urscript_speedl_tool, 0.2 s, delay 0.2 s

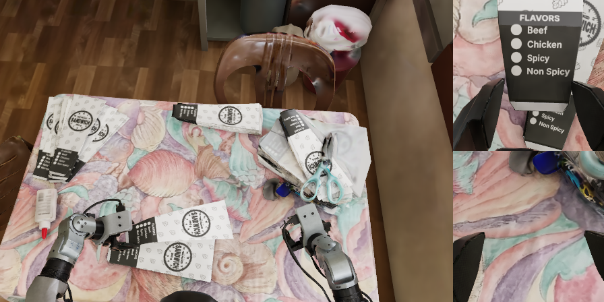R 202 953 245, -20 79 58, 95 1 32, 81. L -245 969 225, 59 81 9, 19 -3 -98, 57. Camera 1061, 1 90 44, 100 -1 0

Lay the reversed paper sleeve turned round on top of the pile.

speedl(in_tool([0.000, 0.000, 0.000, 0.00, 0.00, 0.00]), a=5) # right
rq_move(2) # right
speedl(in_tool([-0.093, 0.017, 0.063, -0.05, -0.48, 0.14]), a=5) # left
rq_move(123) # left
